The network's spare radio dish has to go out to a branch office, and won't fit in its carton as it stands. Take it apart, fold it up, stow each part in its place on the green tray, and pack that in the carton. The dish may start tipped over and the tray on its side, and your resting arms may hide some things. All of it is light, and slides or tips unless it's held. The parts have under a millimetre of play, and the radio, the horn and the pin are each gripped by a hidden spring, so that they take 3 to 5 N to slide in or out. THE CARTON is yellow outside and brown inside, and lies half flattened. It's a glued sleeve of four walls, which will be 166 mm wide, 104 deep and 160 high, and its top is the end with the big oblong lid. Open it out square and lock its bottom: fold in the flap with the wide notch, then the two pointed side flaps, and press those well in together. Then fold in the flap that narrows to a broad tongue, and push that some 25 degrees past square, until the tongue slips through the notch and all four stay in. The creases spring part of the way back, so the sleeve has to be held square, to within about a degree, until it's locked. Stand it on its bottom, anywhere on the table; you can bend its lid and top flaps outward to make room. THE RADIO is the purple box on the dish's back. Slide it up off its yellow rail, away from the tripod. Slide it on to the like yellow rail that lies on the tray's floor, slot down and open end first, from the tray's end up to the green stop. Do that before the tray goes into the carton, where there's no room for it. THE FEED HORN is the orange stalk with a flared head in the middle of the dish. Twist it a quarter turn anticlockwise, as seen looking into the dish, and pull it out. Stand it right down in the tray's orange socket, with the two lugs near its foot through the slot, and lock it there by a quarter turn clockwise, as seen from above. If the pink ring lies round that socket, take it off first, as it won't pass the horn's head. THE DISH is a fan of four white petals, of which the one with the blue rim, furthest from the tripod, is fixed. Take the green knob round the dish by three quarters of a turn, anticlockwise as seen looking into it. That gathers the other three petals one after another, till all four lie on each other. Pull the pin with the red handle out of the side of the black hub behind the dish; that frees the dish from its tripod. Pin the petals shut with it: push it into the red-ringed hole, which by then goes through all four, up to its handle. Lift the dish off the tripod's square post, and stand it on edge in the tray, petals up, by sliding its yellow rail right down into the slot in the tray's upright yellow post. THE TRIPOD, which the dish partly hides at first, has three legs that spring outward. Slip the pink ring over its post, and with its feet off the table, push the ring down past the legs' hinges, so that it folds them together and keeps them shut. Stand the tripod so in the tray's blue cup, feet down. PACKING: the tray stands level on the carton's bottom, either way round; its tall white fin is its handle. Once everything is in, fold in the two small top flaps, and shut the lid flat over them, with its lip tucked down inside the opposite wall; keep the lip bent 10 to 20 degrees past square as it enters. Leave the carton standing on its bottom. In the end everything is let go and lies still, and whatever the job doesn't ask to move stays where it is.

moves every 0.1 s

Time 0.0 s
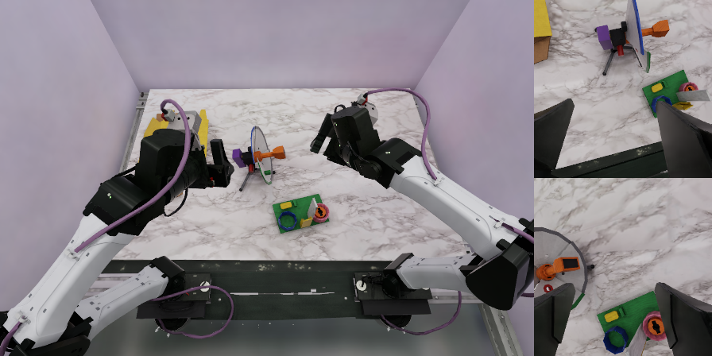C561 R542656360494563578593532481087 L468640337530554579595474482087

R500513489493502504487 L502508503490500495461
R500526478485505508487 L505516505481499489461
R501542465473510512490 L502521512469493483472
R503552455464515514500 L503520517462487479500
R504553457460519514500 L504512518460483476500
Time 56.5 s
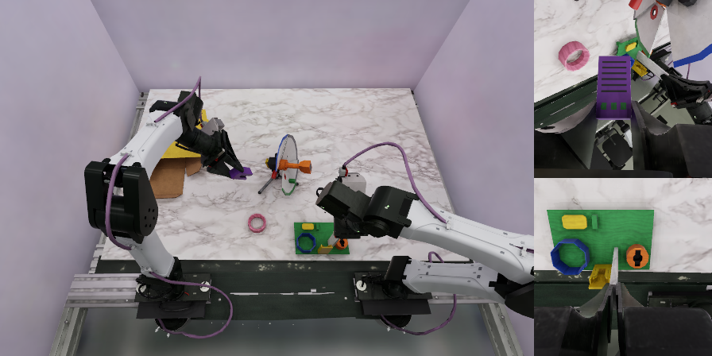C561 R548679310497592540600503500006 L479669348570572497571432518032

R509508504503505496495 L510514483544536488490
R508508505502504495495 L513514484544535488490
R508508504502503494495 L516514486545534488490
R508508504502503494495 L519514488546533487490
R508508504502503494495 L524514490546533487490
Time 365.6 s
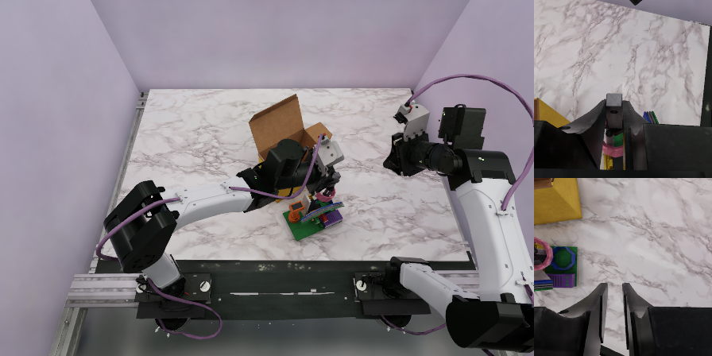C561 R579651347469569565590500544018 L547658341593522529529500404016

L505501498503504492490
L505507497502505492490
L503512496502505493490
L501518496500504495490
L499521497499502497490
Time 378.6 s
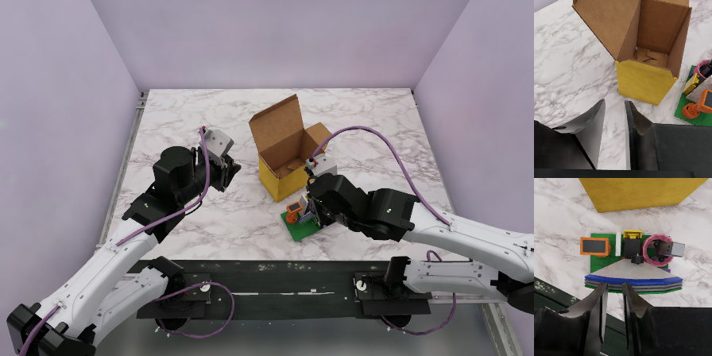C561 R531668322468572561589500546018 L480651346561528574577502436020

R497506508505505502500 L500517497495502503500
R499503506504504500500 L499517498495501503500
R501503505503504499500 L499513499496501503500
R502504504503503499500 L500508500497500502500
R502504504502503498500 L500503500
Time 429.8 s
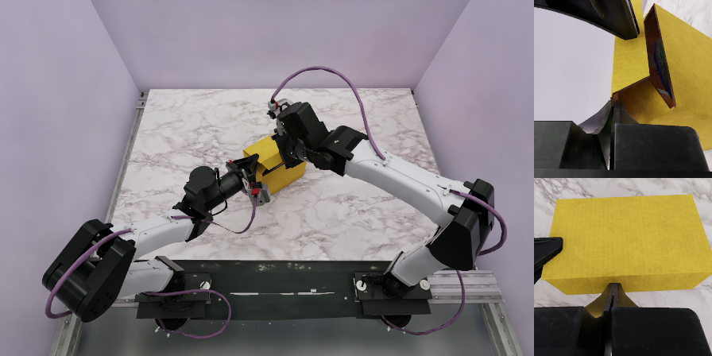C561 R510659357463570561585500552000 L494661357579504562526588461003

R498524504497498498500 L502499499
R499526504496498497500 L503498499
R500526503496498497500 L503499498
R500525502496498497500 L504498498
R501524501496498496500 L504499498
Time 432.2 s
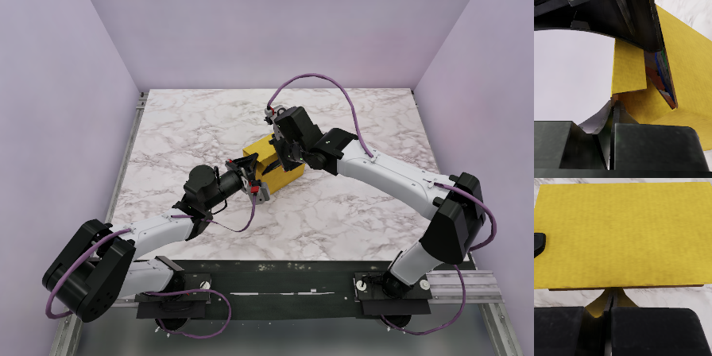C561 R510667358464574557584499554000 L494661357579504562527588460003

R499496501
R500497502
R499498501
R500498502
R499498501 L502502498503501501498
R500498502 L502503497505501503498
R500498501 L503506496508501505498
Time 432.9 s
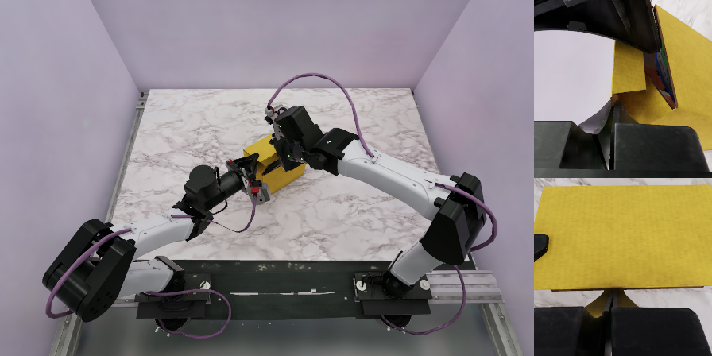C561 R510666358463573557584499554000 L495661357579504561526588461003

R500499502 L502508496511500507498
L500511496513499508498
L498512496515499509498
R498499501 L498512495515499510498
R498499501 L499512495516500510498
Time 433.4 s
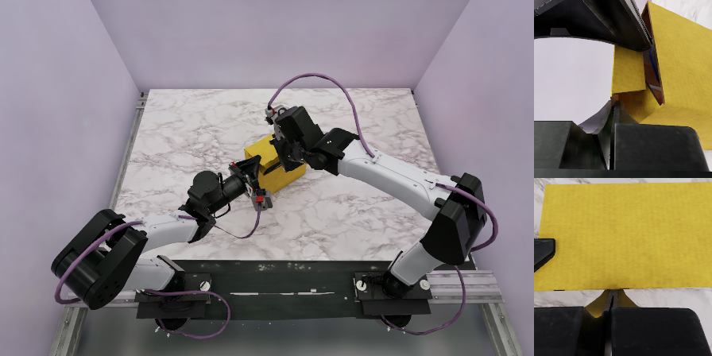C561 R511666357464574557584499554000 L496663356579502561520594471003

R497498501 L499512495515500510498
R497497501 L499512495515500510498
R497497501 L498511494513500510498
R496497501 L497510494512500509498
R496496502502500502500 L497508494509500507498
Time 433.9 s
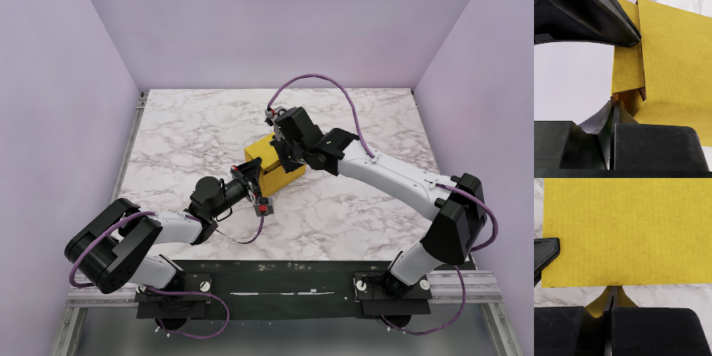C561 R511667357465575556584499555000 L496666356579500562513598483003

R497496502502500502500 L497507495508500506498
R497496503502501502500 L497506495506500505498
R497496503502501502500 L497505495505500505498
R497496503502501502500 L497505495504500504498
R497496503502501502500 L497505495504500504498
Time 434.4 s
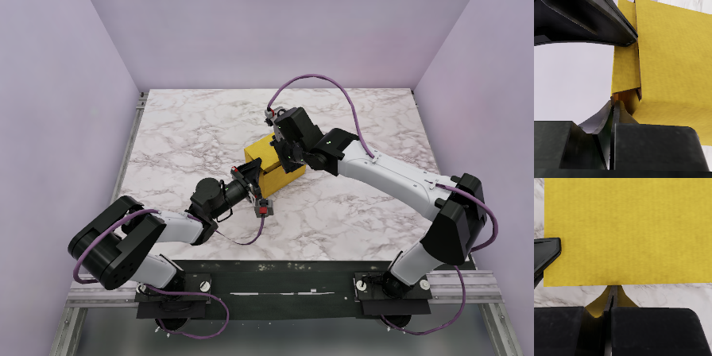C561 R511667356465575556584499555000 L496666356579500562512598485003

R497496503502501502500 L497505495504500504498
R497496503502501502500 L498504496504500504498
R498496504502501502500 L499504497503500504498
R498496504502501502500 L499504497503500503498
R500497501502501502500 L499504497503500503498
R502497498502501502500 L499505497503500503498
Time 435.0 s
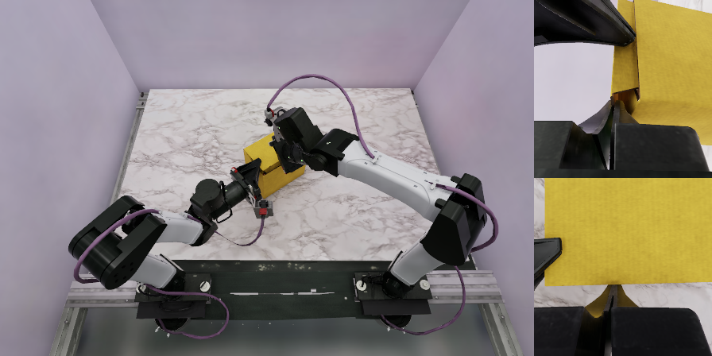C561 R511667356464574556584499555000 L496666355579500562511599487003

R506497494 L498504498502500503498
R508498491501500500500 L497503499
R509493492 L496502501500499501498
R512491491498499497500 L496502502
R514497494494498494500 L491502506498496500514
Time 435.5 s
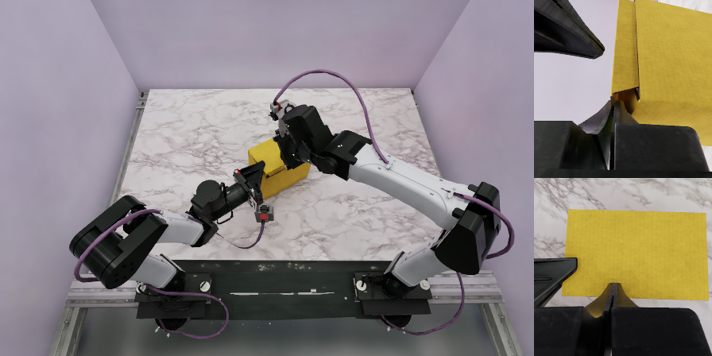C561 R510658357458566562584502555000 L499666353583500556508599489003

R513496499494498493500 L488502509498494499508
R509501507493498492500 L487503510497493500506
R508513512491498490500 L484504513497490500500
R508533508489498488500 L474504509496489500500
R510549501487497486500 L467503503496489500500
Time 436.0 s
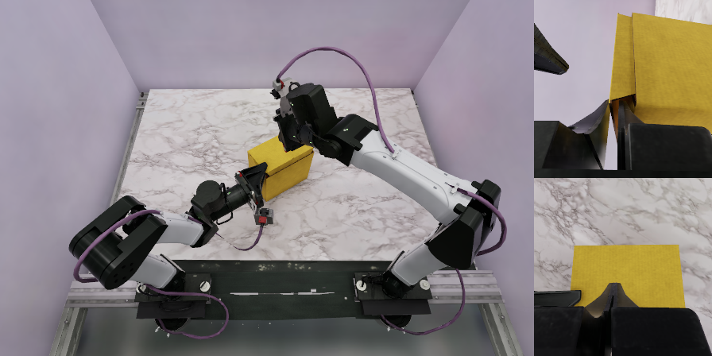C561 R509649365456560567585503553000 L500666350585500552507599489009

R512550492486497487500 L458498497497488500500
R511543489487496488500 L455492495498488499500
R511541489488497489500 L455491494497489500500
R511541488488497488500 L459495495495490501500
R511541488488497488500 L467506500493490502500
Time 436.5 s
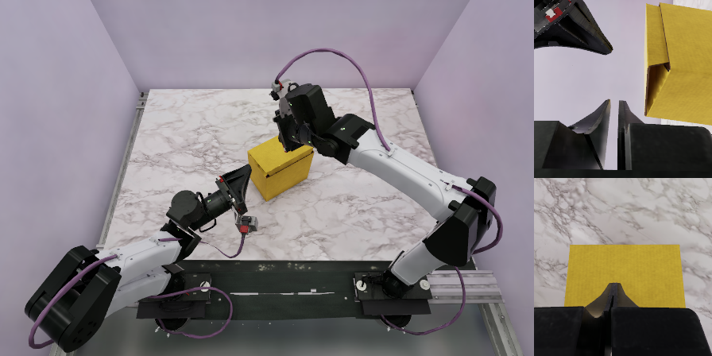C561 R509650365456561566584503554000 L490657344584493554511599495009

R511547488488497488500 L472515502490491504500
R512551488488498489500 L474522504488491504500
R512541488490498491500 L477522507489490504500
R509529491493499494500 L479518509491490503500
R505520494496499496500 L484518512492490502500
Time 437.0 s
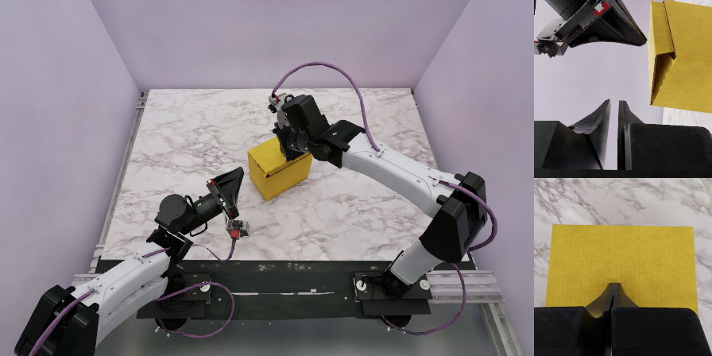C561 R510661364460569560583501555000 L485655340584494554511599495009

R505520494496499496500 L485519513491490502500
R505520493496499496500 L485516514493489502500
R506519494496499496500 L484514514493489502500
R505519494496499496500 L485511513495490501500
R506521493496499496500 L487508511496491501500
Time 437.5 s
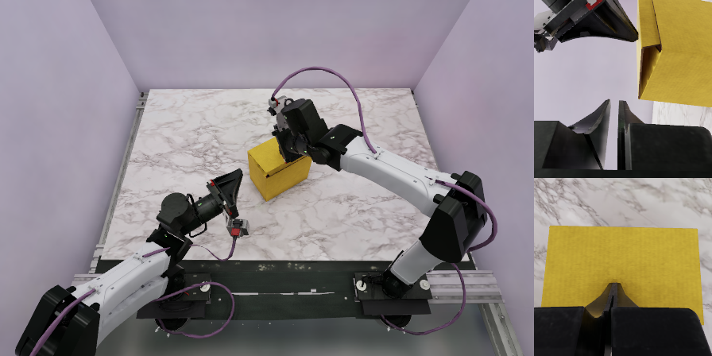C561 R510664364459567561583501555000 L483659341582499557509599489009

R507522492495500495500 L491503507498494500500
R508521491494500494500 L496501504499497500500
R509520490493500494500 L498498502
R510519489493500493500 L500497500
R510519489493500494500 L501497499
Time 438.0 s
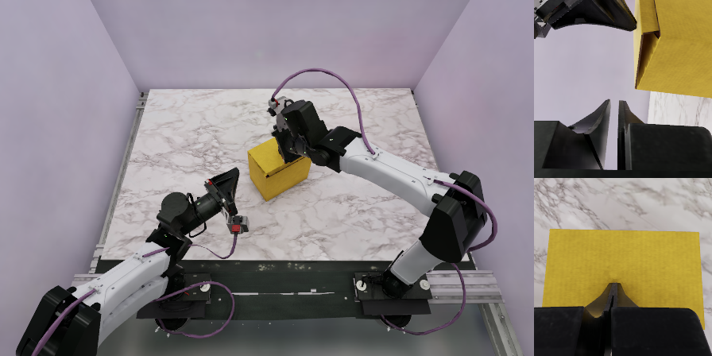C561 R509665365458566562583501555000 L481660343579501561509599487009

R510519489493500494500 L501497499
R510519489493500493500 L501497499
R510519489493500494500 L501498500
R510519489493500494500 L501498499
R510518489493500494500 L501498500
R508514491494500495500 L501497499
R505507495497500497500 L501498500
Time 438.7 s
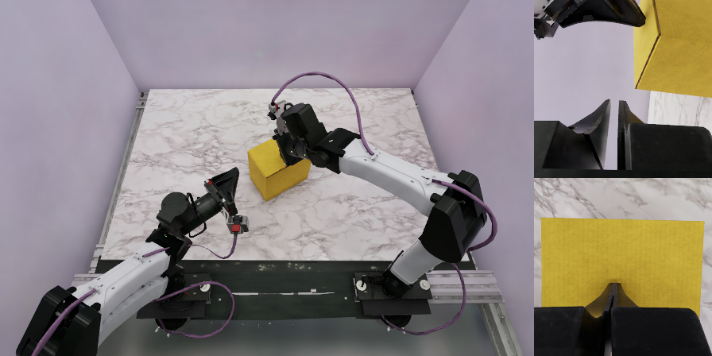C561 R511667363460569560583500555000 L481660343579501561509599487009

R504507495497500497500 L501497500
R504507495497500497500 L501498500
R504507495497499497500 L501497500
R504507495497499497500 L501497500
R504507495497500497500 L501497500
R504507495497500497500 L501498500
R504507495497500497500 L501498500
R504507495497500497500
R504507495497500497500
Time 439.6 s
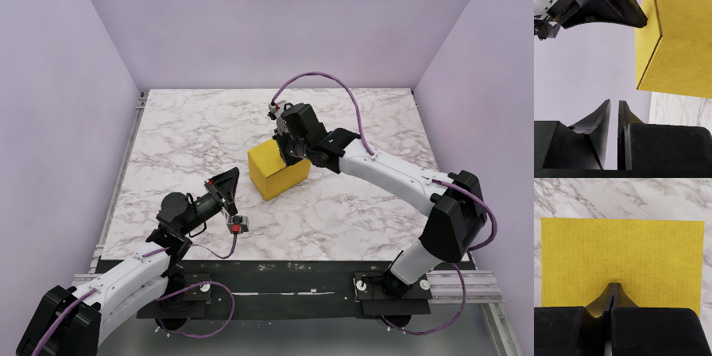C561 R511667363460569560583500555000 L482660343580500561509599488009

R504507495497500497500
R506499491495499495500 L500499500501499500540
R508490487494499494500 L499499500501499500540
R509477484495499495540 L499499501501499500540
R507464485498499498540 L499500500500500500513
